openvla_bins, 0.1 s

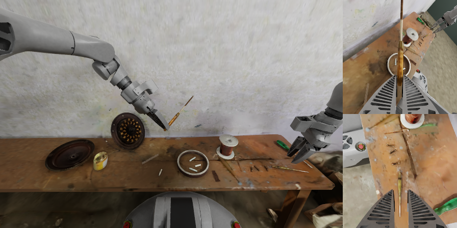R 568 204 646, -15 83 53, 23 -50 84, 34. L -26 58 628, 61 70 37, 54 -3 -84, 14. Base. Camera 595, -2 -86 -51

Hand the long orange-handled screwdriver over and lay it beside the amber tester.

128 128 128 128 128 128 76 153 130 121 113 132 113 0 128 128 128
